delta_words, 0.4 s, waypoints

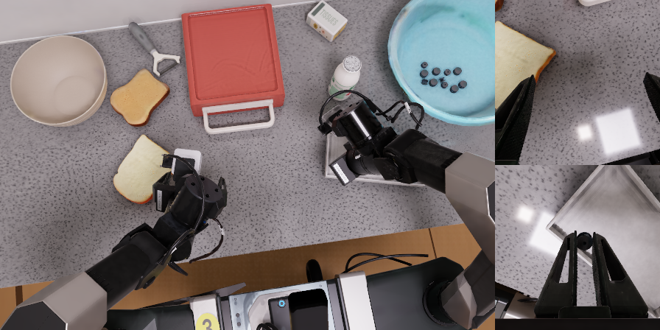R 192 901 213, -15 97 21, 80 0 60, 12. L -96 843 159, 7 76 64, 99 0 -11, 94. Camera 987, 0 98 22, 100 0 0

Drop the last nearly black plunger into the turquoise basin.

R right 71 up 54 away 68 cw 1 close 6 L open 1
